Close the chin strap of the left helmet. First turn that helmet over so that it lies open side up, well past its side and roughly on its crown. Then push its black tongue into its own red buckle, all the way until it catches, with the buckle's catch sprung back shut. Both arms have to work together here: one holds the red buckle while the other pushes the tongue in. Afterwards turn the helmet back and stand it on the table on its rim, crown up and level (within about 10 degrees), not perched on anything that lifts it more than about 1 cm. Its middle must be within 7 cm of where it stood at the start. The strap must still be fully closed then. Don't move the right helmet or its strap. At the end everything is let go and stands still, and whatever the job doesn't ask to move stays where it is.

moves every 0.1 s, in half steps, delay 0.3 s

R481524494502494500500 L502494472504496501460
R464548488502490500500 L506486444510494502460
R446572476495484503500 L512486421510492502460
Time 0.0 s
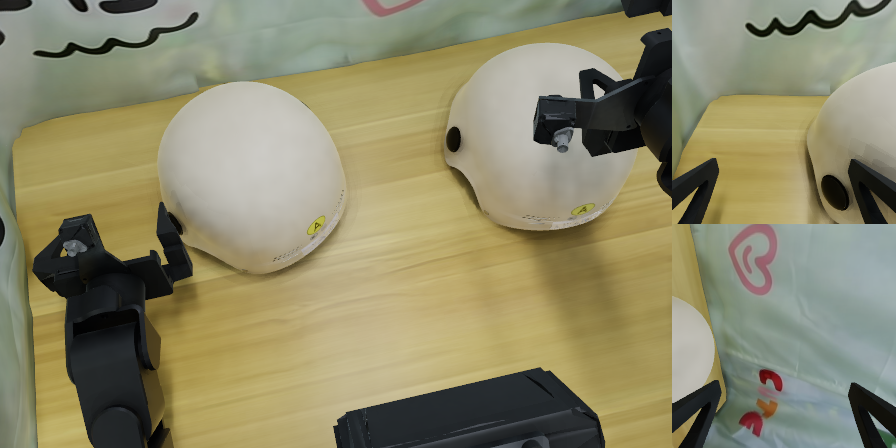C572 R555604327477536590491407535099e638614277 L438658302478536591597500523099e453667184

R458546478498486502500 L507488448506494501470
R462544477498486502500 L509480453508494502485
R454546477502484502500 L506474444514492503495
R442568466495480503500 L512482421512490501500
R459546472496486501500 L507492448504494499500
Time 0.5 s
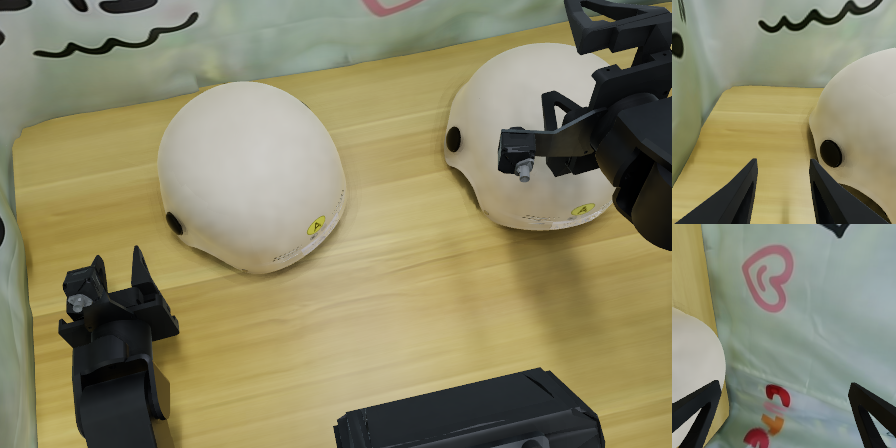C572 R548612327472533590490405531099e634623275 L439657291474531591596501527037e458663171

R463538471498484502500 L509486453504494501500
R454540469503478503500 L508478444509494504500
R442560456497474503500 L516488422506492501500
R460542467495484503500e492516490 L509494449
R463536471499484504500e495510493 L510490455
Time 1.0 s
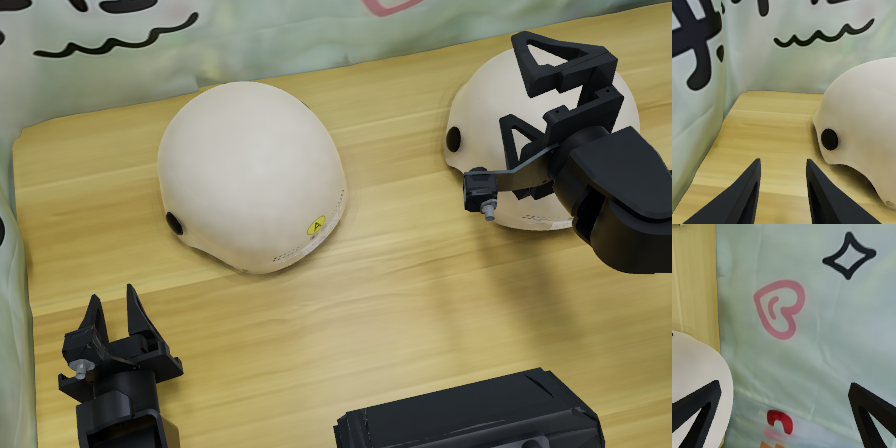C572 R539622323460530587486404526099e631630272 L441654277469523592595500532034e465656158

R456540470503478503500 L514484446504496501500e514444446
R451560460498474502500 L521494423500494500500
R469548475494484499500 L521498453
R469546475498488502500 L517494459500496498500
R458544468505482507500 L520488449
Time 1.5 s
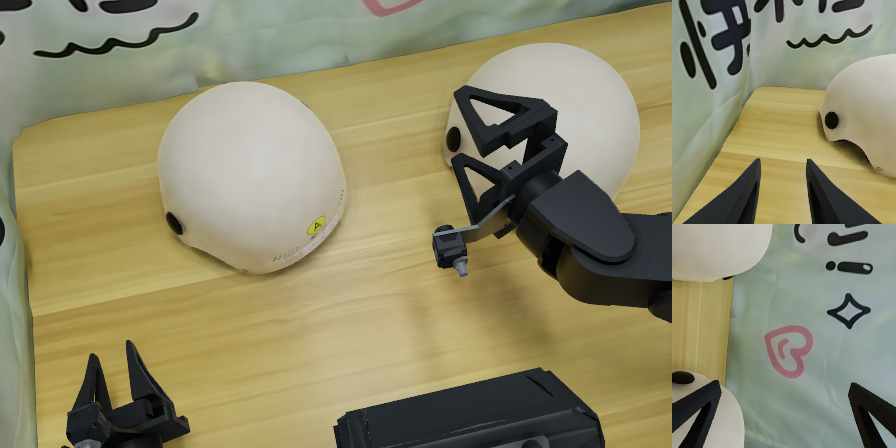C572 R528630315444525579485403520099e629635268 L443653262464521591593501537034e472642143

R449568454498478508500 L527498426497496497500e513408441
R471554473498488502500 L519500453e496440462
R471550473499488504500 L515494489
R463546465508484512500 L503486507506502501500
R459568454502484511500 L501486506
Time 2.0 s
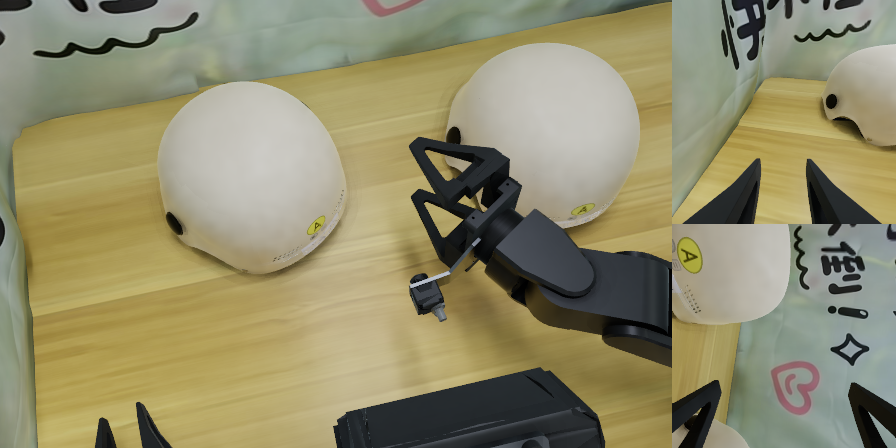C572 R519639307431519570486402513099e628640263 L447654248461523589592501540034e476626131

R474560470497490503500e489518487 L503490507e476504499
R478544479502492502500e489512495 L503492507e475504501
R478532479505492505500 L505494507
R478538481501492504500 L498496502
R480536479501492504500
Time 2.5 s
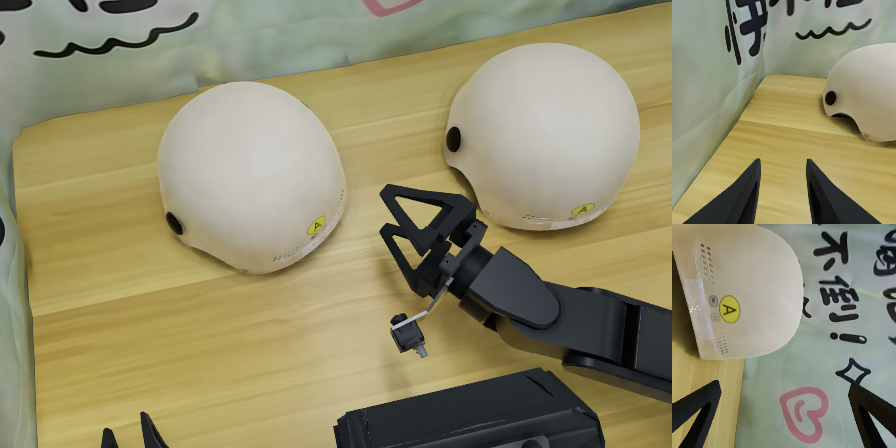C572 R511647300423509563494400506099e625645259 L448653247461523589591500540034e475624130

R485532484
R489528487498496500500
R487520485500496502500
R489520485502496502500
R487522485500496502500
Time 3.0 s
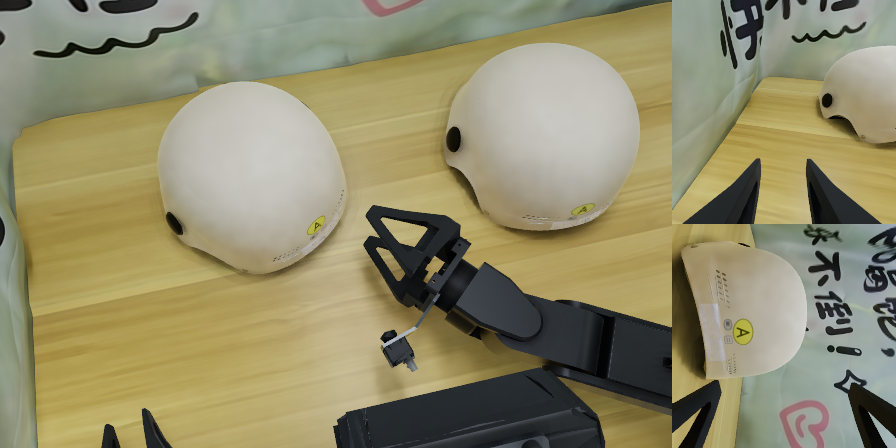C572 R508652297419502559498400501099e623647258 L448653247461522590592500540034e473624130

R489524487500496502500 Le486500499
R492516490 Le486500499
R494516492 L504500501
R495510493
R495508493
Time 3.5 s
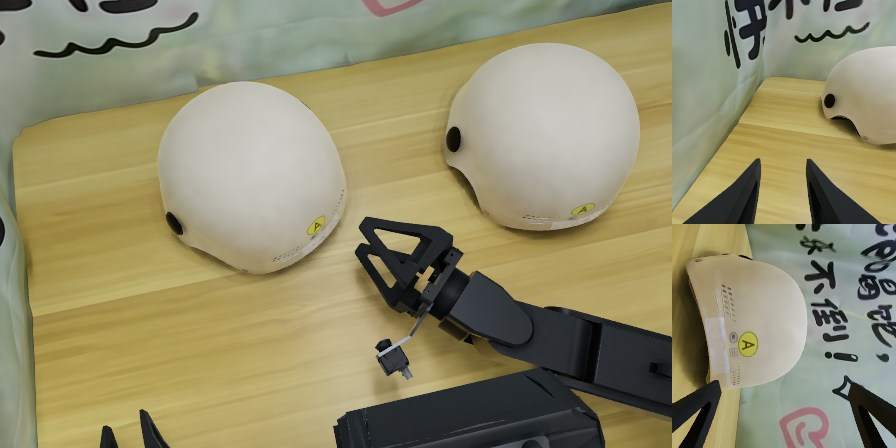C572 R506654295417499556501400498099e622648257 L448653247461522589591500540034e473624130

R495508493
R495508493
R497508495
R498504498
hold
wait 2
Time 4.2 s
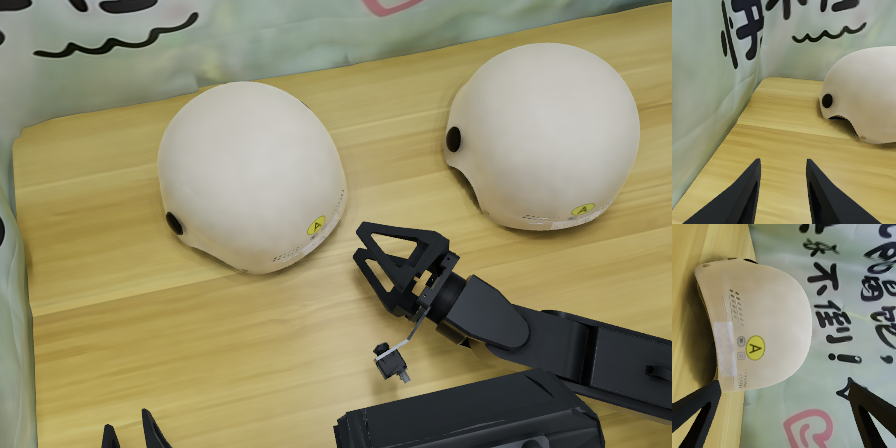C572 R505655294417499556500400499099e621649256 L448653247461522590592500540034e472624130

R493512511497500497500
R488524524495500493500
R484524533495500493500
R483516539499500496500
R480510534
R477510530498502498500
R473506527
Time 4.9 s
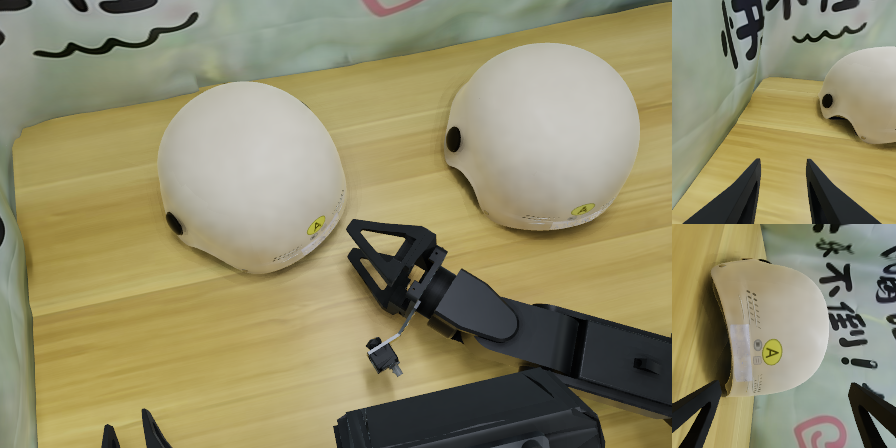C572 R503660297417504555497400503099e619650258 L448653247461521590592500540034e472624130

R471500528
R468500532
R466500533
R464494533505500503500
R464488531508500508500
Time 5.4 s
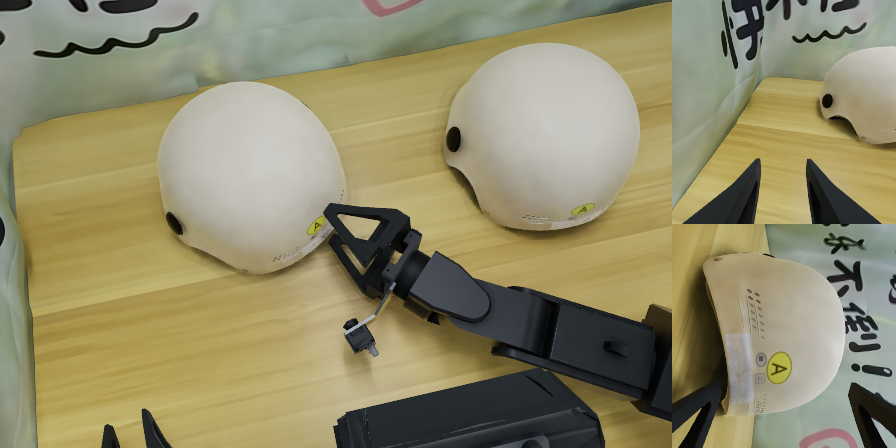C572 R497662302417506555495400503099e613654261 L448653247461521590592500540034e472624130

R471480528511502515500
R476468525516502518500
R489450514520502519500
R501436504522502519500
R519432488519500517500
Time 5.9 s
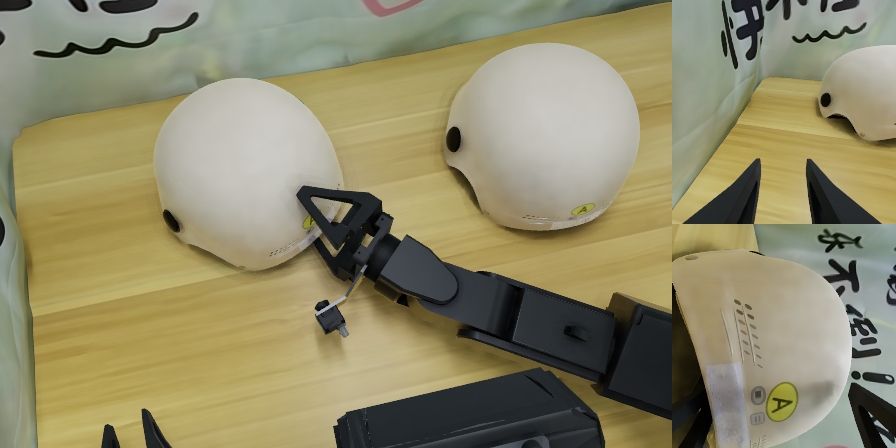C572 R489661307417498556502400499099e605657264 L448653247461521590592500540034e472624130

R532434476515502514500
R530418478519502517500
R528414486519502517500
R508408508519502517500e501490525
R496402520520500519500e485492538
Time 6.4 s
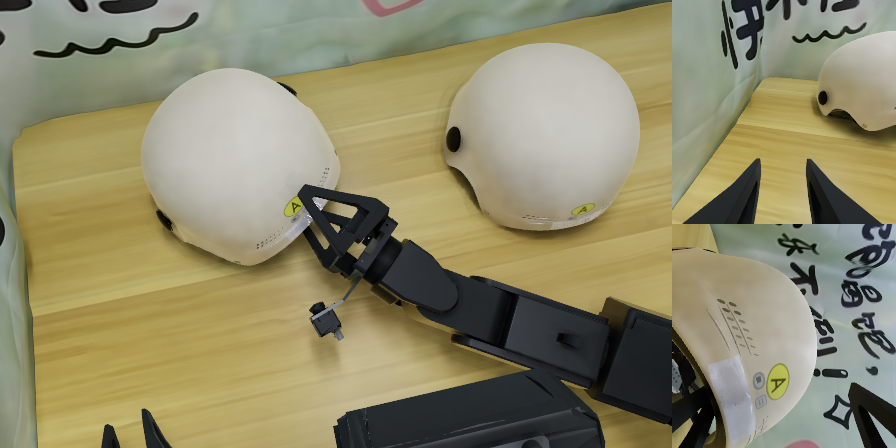C572 R489650304419479554514402485099e604658263 L448653247461521590592500540034e472624130

R484402527520500519500
R480408524516502518500
R476414523514502518500
R478418526513500515500
R479432528511500513500
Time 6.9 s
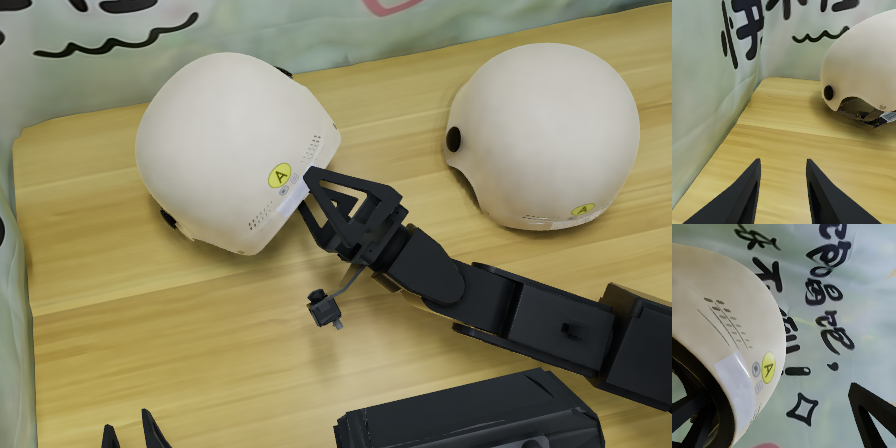C572 R489636306422465552524407473099e602657267 L448653247461521590592500540034e472624130

R477444528510502510500
R481464520505502507500
R488476518
R491482514
R490486516
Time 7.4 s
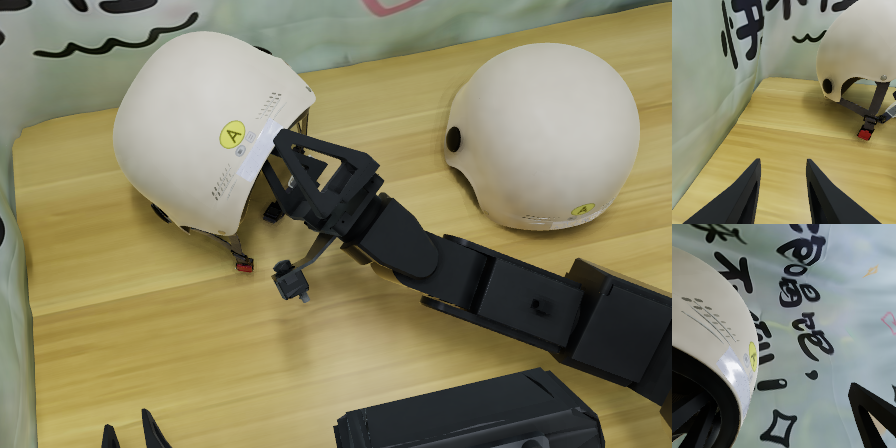C572 R482623309425455549532411467099e594658273 L448653247461521590592500540034e472624130

R495486513
R500488510
R502488509
R502486509
R502486509
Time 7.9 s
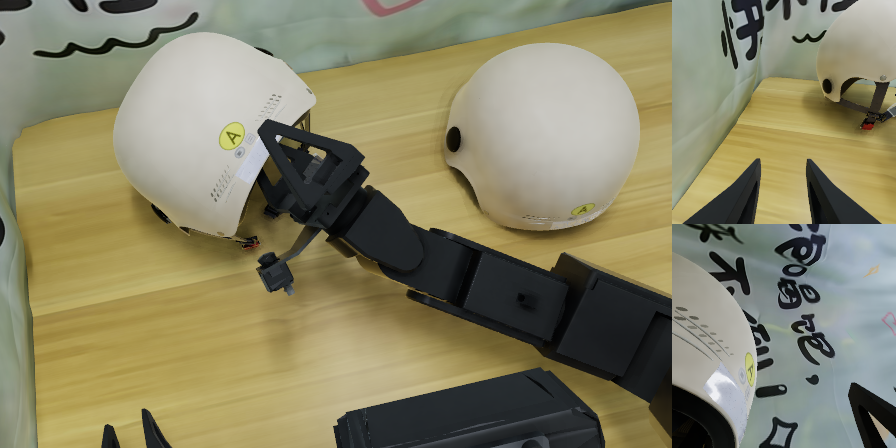C572 R480622311426454549532411467099e590658274 L448653247461521590592500540034e472624130

R502486509
R503486507
R503488505
R502492502
R502494500
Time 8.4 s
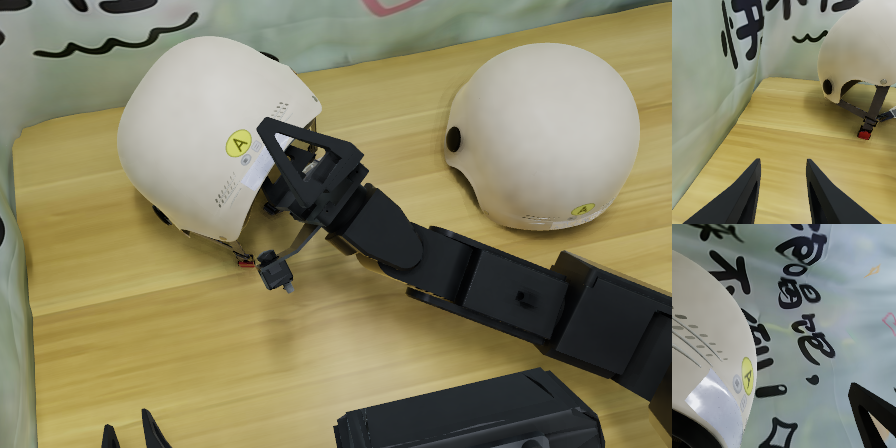C572 R480622311426454549532412466099e590658274 L448653247461521590592500540034e472624130

R502496498
R502496498
R500496498
R500496498
R500496498
R500496498
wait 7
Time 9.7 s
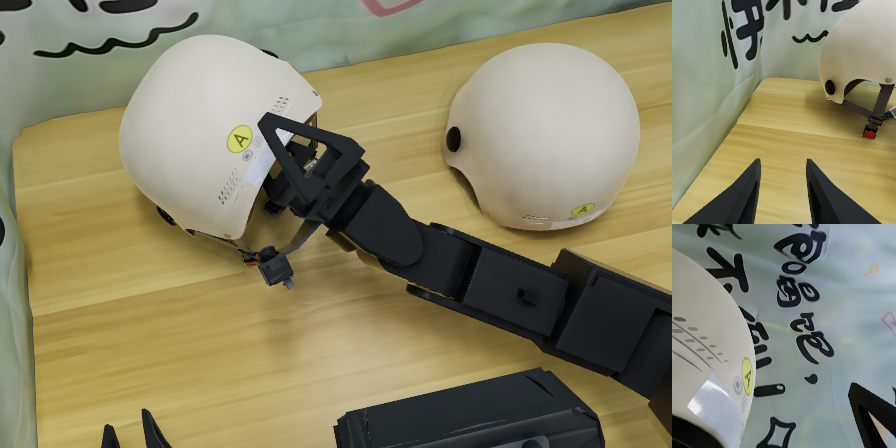C572 R480621312426454549532412466099e590658275 L448653247461521590592500540034e472624130

hold
R497508503500500500460
R492516508500500500460
R487526513500500498460
R483536519499502496460
R486538517499502496460
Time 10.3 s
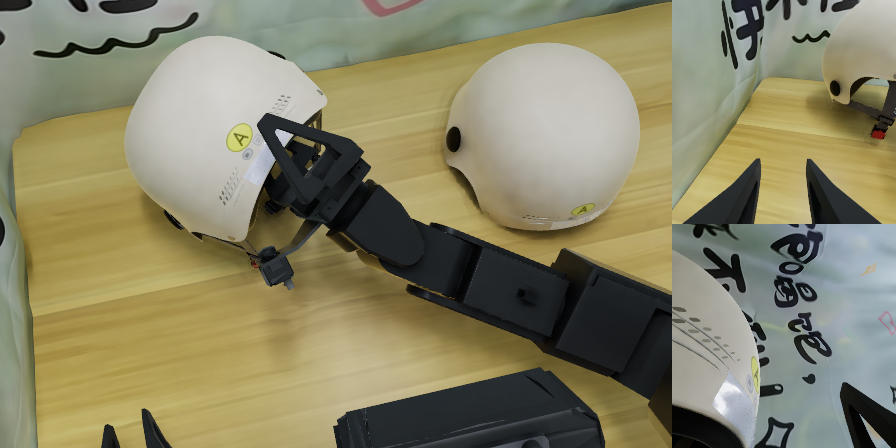C572 R480620311427452548534413465076e590658275 L448653247461521590592500540034e472624130

R487532513499502496466
R490528510499502496477
R488520506498500498480
R488520506500500498479
R488520506500500498479
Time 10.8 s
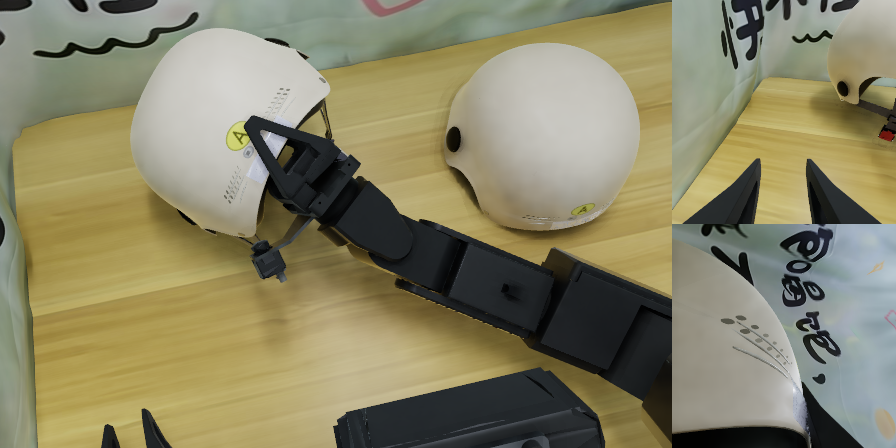C572 R478625315427453549533412466021e588658275 L448653247461521590592500540034e472624130

R489518504
R491516502
R494516501
R494516501
R494514501
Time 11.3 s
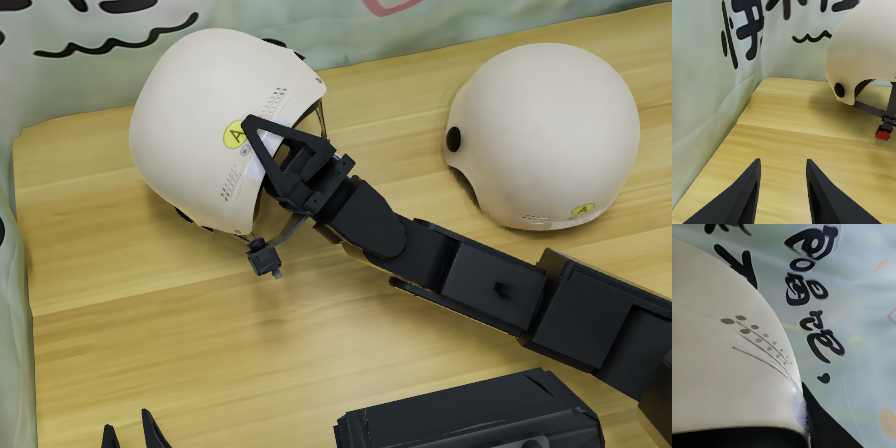C572 R477627316427452550534412466021e586659275 L448653247461521590592500540034e472624130

R494516501
R495512503
R497510503
R498510502
R500510502
R500508500
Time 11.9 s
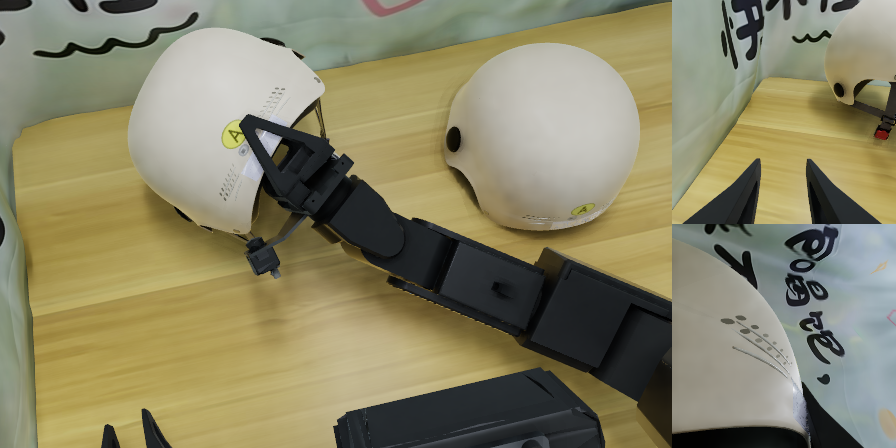C572 R476627316427452549534413465021e586659276 L448653247461521590592500540034e472624130

R500510502
R500508500
R500508500
R500508500
R500506500
R500506500
R500506502
R500506502
R500506502
R506478501494488490490
R512450501487474483490
R523430491488468481490
R531420480493470484490
R525416479495468487490
R523412481496468489490
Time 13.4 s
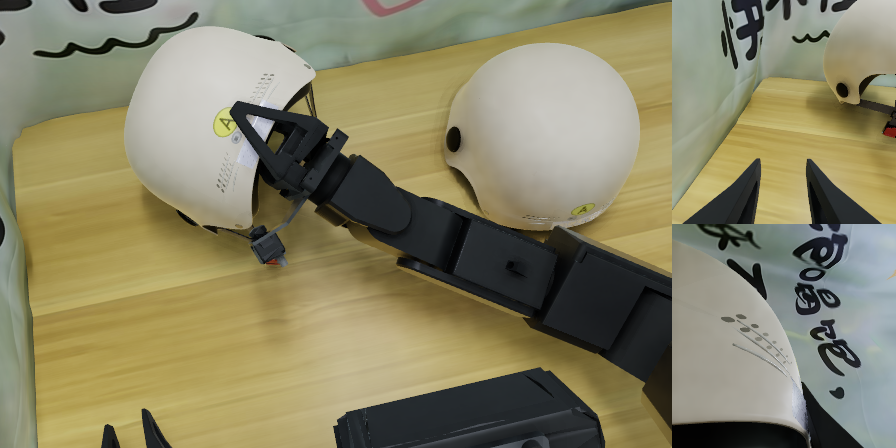C572 R474625318420461546529408474021e588655280 L448653247461521590592500540034e472624130

R522414484500472490490
R518418482502472490490
R515428477501470488490
R513438478501470486490
R511442480501472486490
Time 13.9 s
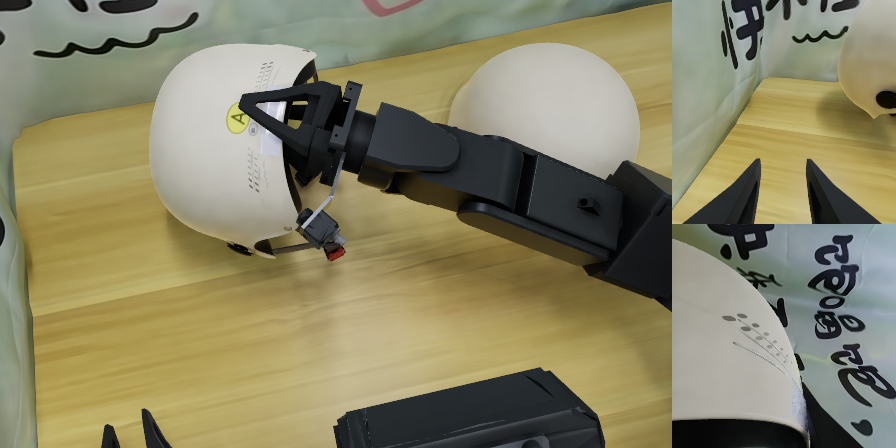C572 R477620315403491523509400496021e599640293 L448653247461521590592500540034e472624130

R507450477501472486490
R505462477502472484490
R503472478502474480490
R502480480505474479490
R501480476507474479490
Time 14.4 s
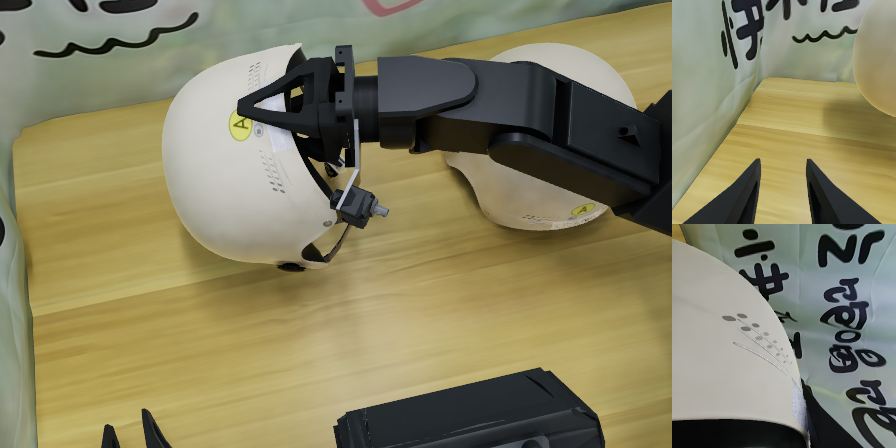C572 R478616311400509500491401504021e601627302 L448653247461521590592500540034e472624130

R502488466509474479490
R503492460512472482490
R504494448520472484490
R503494441527474488490
R506486428536478494490
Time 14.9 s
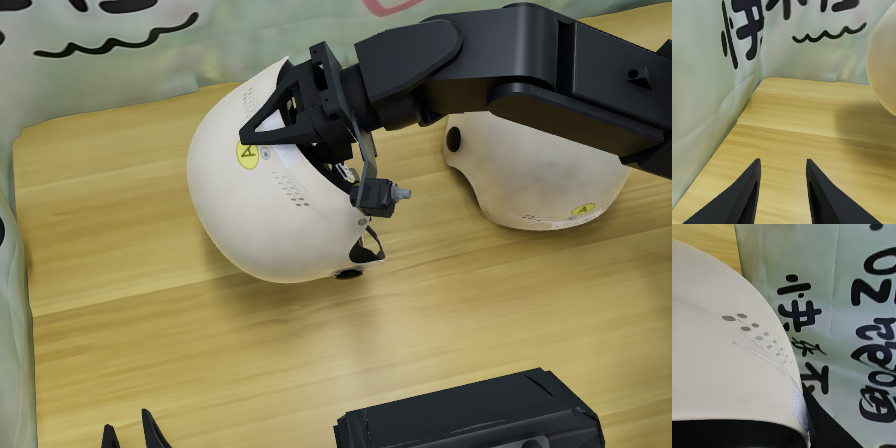C572 R480619306409534478465406499021e599613311 L448653247461521590592500540034e472624130

R509484414541480499490
R511486412544484506490
R513488417543488508490
R514494419541488507490
R514494421541488507490
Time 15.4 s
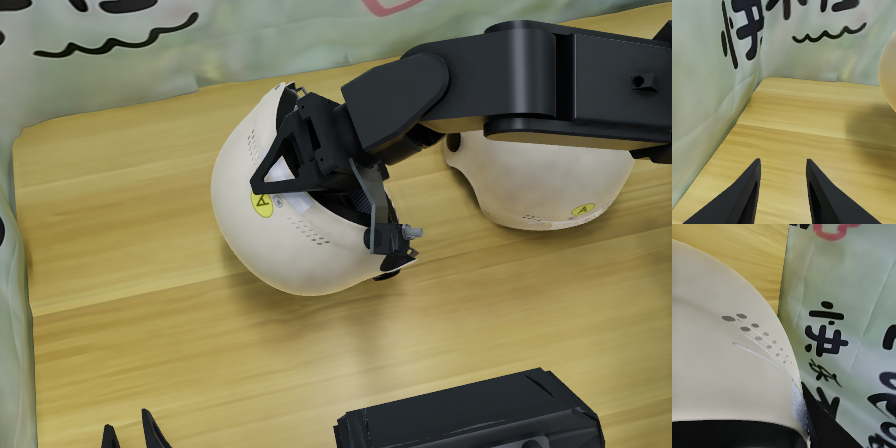C572 R483625296419555478452417472021e596604315 L448653247461521590592500540034e472624130

R511496423542486505490
R511498423542484505490e452480520
R510502426542484503490e442476522
R511506431541484499490
R511508431537480498490
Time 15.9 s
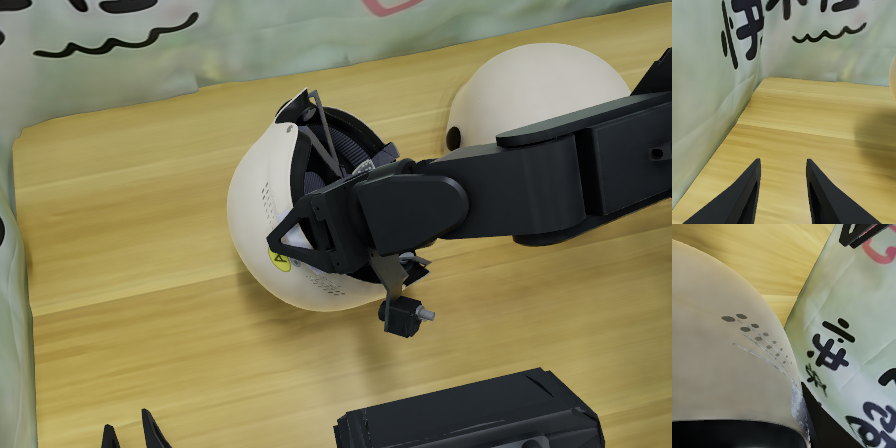C572 R486630286421561499450433445021e591604317 L448653247461521590592500540034e472624130

R512508429535478498490
R520510437533474491490
R520508437525468487490e411444515
R526502446520466484490e422398517
R532498460517466479490
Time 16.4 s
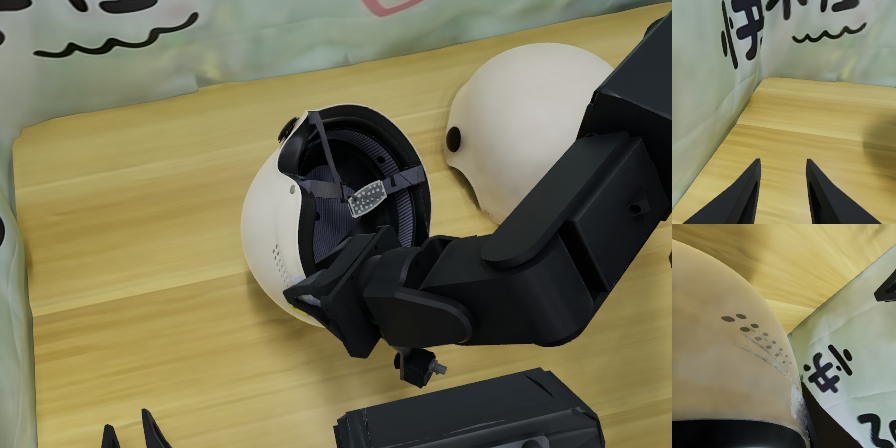C572 R490639276426566514450460423021e574601320 L448653247461521590592500540034e472624130

R530500468514466483490
R535512463513464480490e434394493
R540518468510466476490e435396487
R535514471504466472490
R531510482500470473490
